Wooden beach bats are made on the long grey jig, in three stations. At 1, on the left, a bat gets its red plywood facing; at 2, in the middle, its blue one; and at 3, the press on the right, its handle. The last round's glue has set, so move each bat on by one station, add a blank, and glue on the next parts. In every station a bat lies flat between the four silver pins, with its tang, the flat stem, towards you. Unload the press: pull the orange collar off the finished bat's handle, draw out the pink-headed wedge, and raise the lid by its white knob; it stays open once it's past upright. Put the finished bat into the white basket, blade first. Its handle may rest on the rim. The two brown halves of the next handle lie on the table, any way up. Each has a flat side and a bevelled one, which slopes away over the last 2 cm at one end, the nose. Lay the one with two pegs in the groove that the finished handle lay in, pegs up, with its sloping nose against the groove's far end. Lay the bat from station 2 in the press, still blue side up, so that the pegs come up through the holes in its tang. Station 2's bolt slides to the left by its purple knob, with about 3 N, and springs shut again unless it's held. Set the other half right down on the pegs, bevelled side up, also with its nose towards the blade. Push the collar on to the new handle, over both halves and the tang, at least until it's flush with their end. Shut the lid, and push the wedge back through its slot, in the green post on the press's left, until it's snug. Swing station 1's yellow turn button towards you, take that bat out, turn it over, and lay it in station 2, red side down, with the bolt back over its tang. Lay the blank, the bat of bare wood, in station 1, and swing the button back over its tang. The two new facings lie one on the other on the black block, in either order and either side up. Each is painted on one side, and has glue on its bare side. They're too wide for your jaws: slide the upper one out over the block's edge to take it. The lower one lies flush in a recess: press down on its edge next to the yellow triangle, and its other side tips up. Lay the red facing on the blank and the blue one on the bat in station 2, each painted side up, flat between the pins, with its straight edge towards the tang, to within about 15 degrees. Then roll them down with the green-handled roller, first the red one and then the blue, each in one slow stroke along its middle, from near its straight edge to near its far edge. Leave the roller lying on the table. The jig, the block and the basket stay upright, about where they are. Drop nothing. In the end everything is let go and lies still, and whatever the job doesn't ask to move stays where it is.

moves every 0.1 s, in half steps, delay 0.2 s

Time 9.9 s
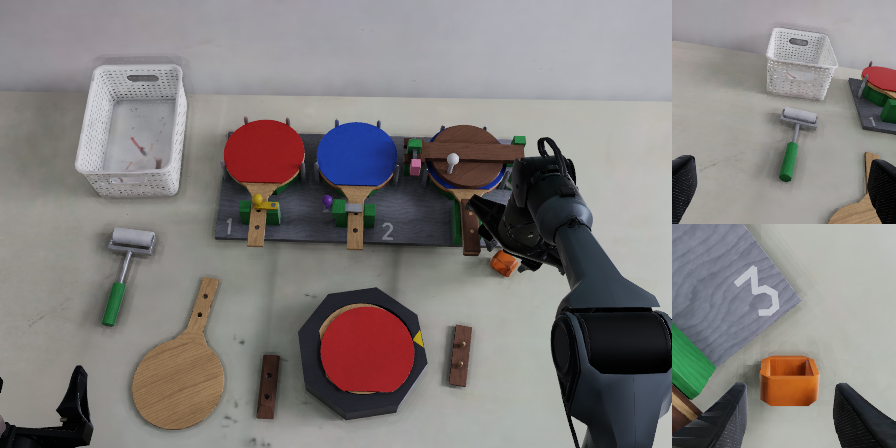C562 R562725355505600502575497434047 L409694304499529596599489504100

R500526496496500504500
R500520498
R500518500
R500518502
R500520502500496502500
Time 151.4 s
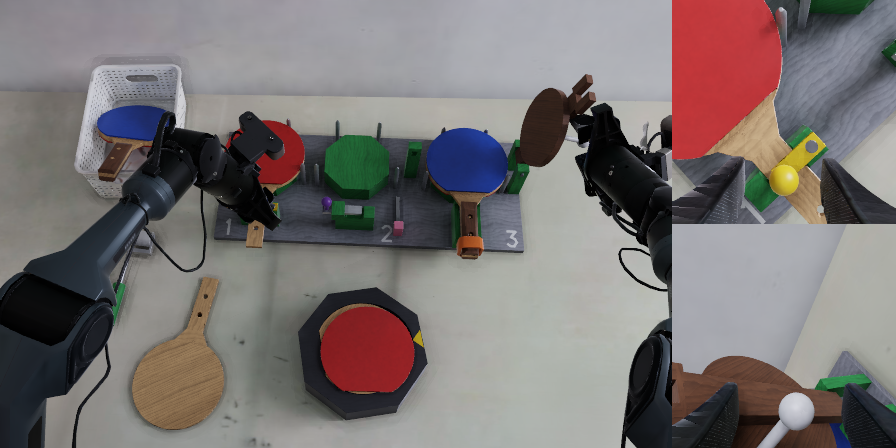C562 R585694388486551585530584455056 L469718376525594525568502426045

R498500498500500500460
R498502498500500500471
R500502498500500500490
hold
hold
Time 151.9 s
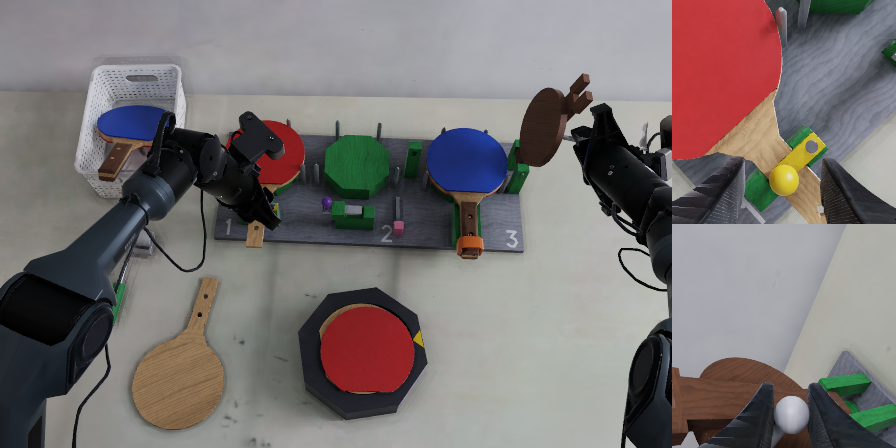C562 R585694388486551585530584455018 L469718376525594525568502426045

hold
R474492500499492486506
R450482501498484470500
R428478503499476460500
R414478502499470456500
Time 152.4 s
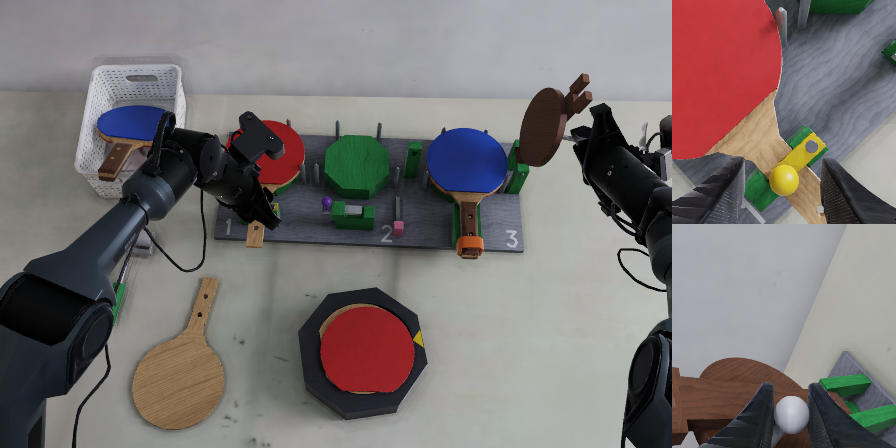C562 R584693388487551585533583455018 L469718376525594525568502426045

R406486502497468458500
R404494502497468460500
R406506502495468460500
R410516502493470462500
R416526504491470462500
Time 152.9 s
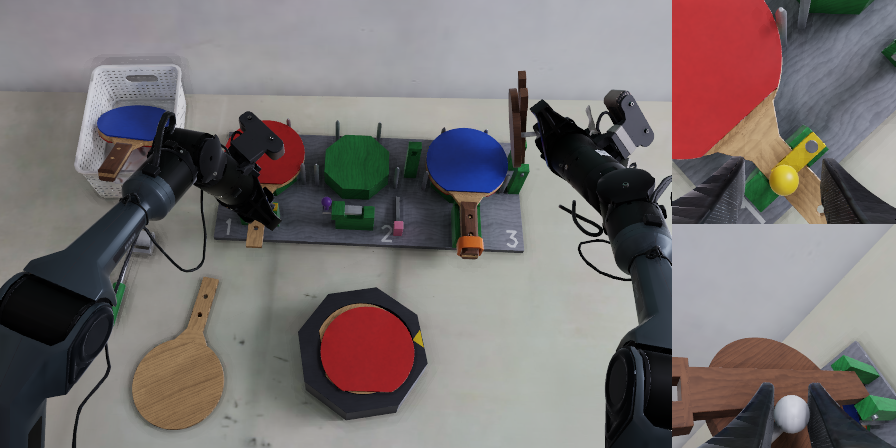C562 R571690389488555583562569463018 L469718376525594525568502426045

R422532503489470463500
R426542503489468463500
R428548501488468465500
R436556500490468465500
R446556500490472469500
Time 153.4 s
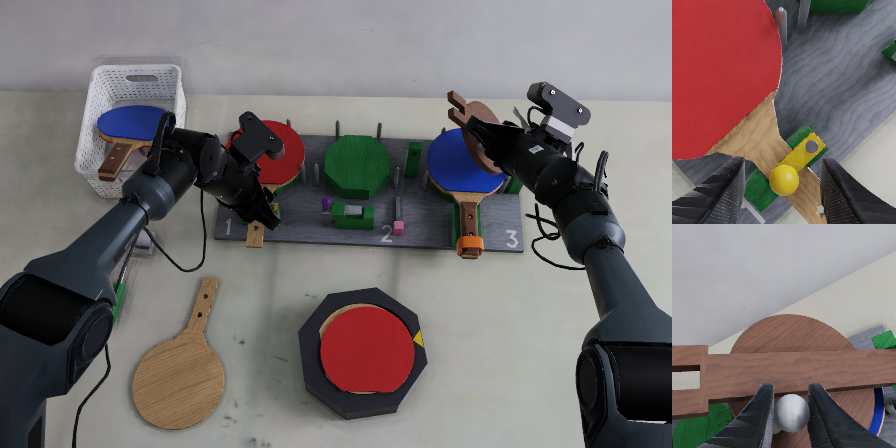C562 R554695389486563576587545479018 L469718376525594525568502426045

R462546501492478476500
R470542500493482480500
R478538499493484482500
R480536499493486482500
R482532499493488486500
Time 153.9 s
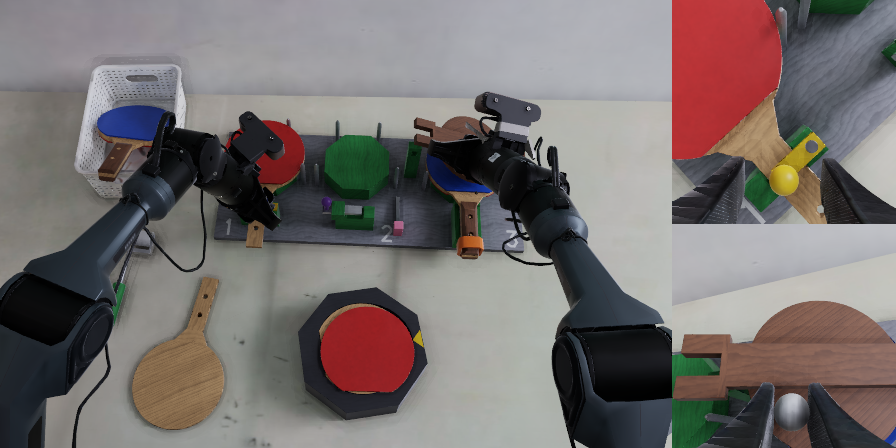C562 R546702389485569571595529492018 L469718376525594525568502426045

R486528499495490488500
R488526499495490490500
R490526499495490490500
R488528499495490490500
R490526499495490490500
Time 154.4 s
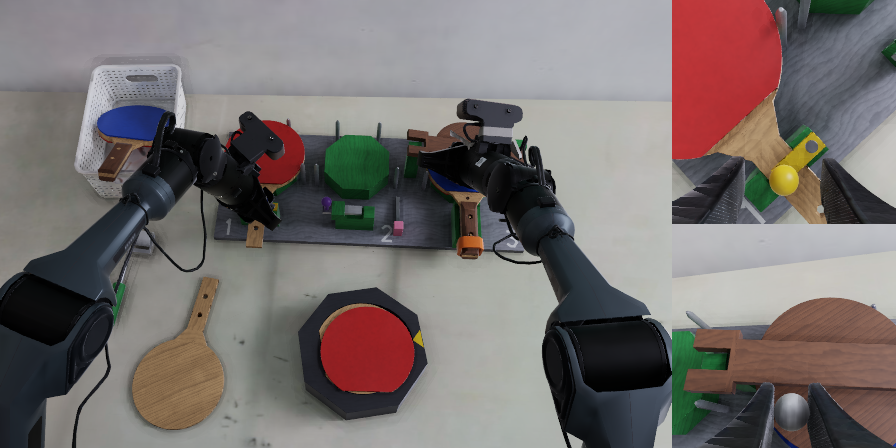C562 R543707389486572568598520500018 L469718376525594525568502426045

R492520499495494492500
R494516498496496496500
R496512498
R496510498
R496510498
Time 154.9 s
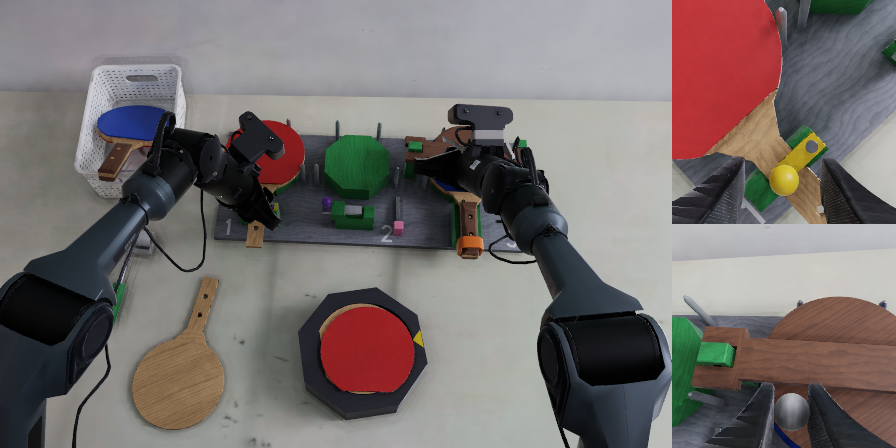C562 R542710389486573567599515504018 L469718376525594525568502426045

R498508498
R498508498
R498506498
R498506498
R498504498
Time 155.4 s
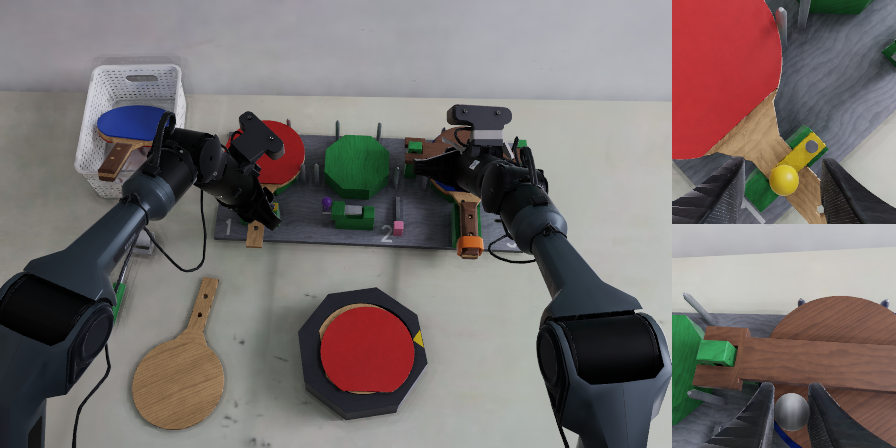C562 R542710389486573566599515505018 L469718376525594525568502426045

R498504498
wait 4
R500500498500500500526
R500500498500500500526
R502498502502500500516
R506492506
R507490508
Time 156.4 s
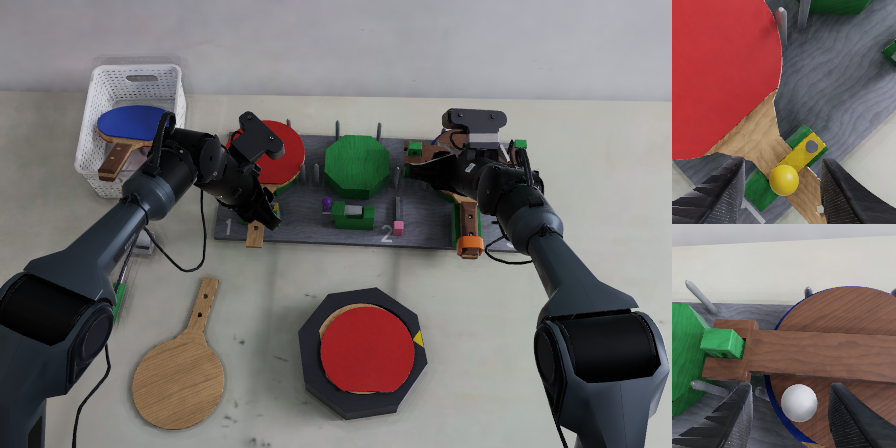C562 R541712388485575564599515505042 L469718376525594525568502426045

R507492508
R506492506
R503480482502502498500
R499468458498502498500
R478484443492502497500
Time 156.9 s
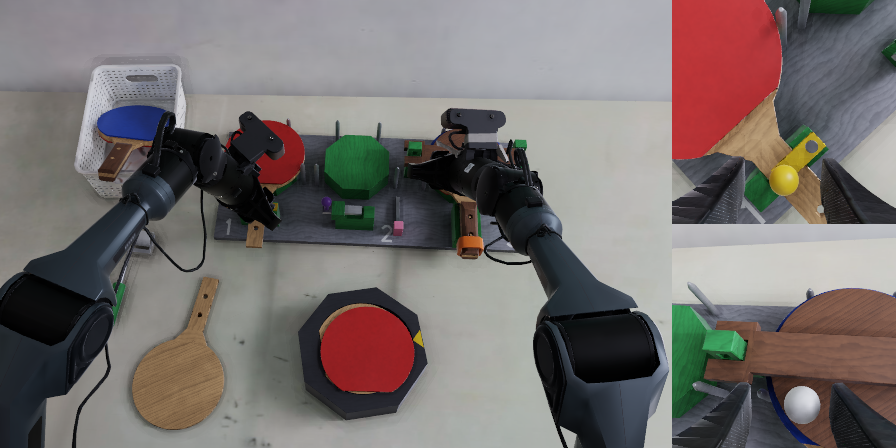C562 R540712388485575565599515505043 L469718376525594525568502426045

R458502441485502493500
R455516451485502493500
R453532455483502491500
R451540457485504491500
R451544459485504491500
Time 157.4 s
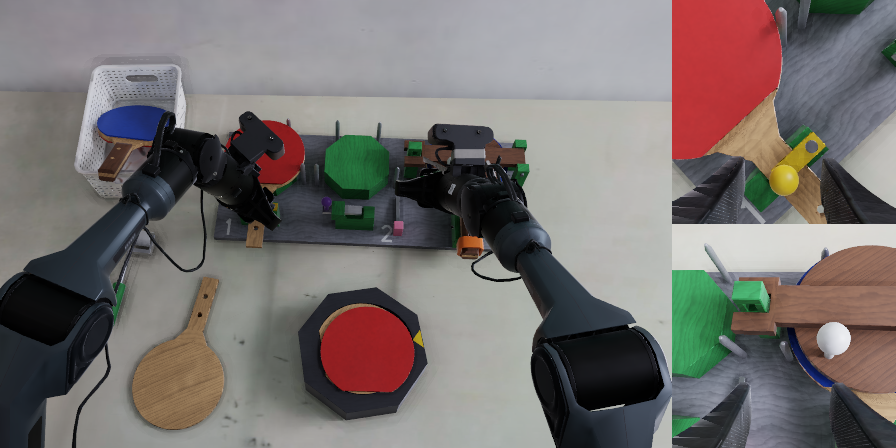C562 R535712379489579560599512503043 L469718376525594525568502426045

R464540466487504493500
R470542472487504491500
R476540476489504491500
R482538477489506491500
R485532479491504493500
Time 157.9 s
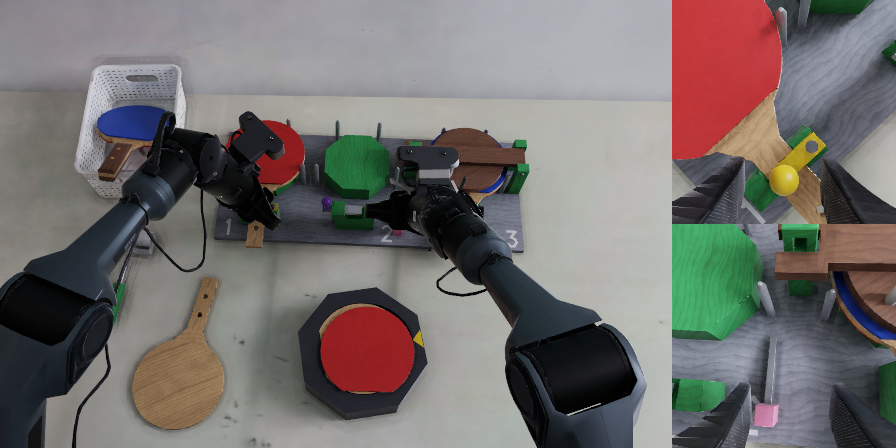C562 R527719373494583555600508500043 L469718376525594525568502426045

R489526481493502492500
R491522485494502494500
R493522486494502494500
R493520486494502494500
R493520486493502492500
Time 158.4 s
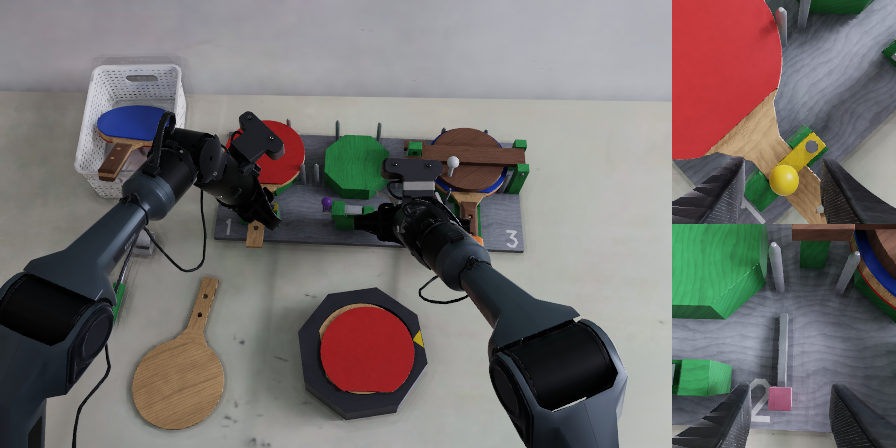C562 R524723370497585552600505498043 L469718376525594525568502426045

R493518486495502492500
R495512490496502494500
R500506494
R502504496
R504504498
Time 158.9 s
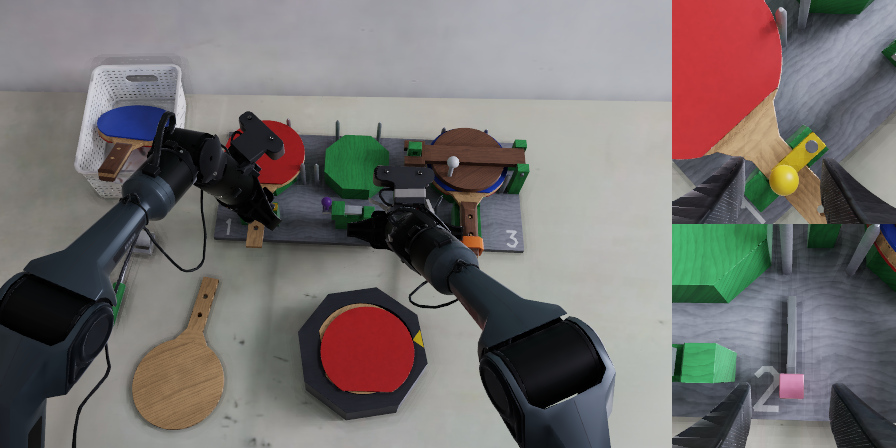C562 R522726368499586550600503497043 L469718376525594525568502426045

R502504498
hold
hold
hold
hold
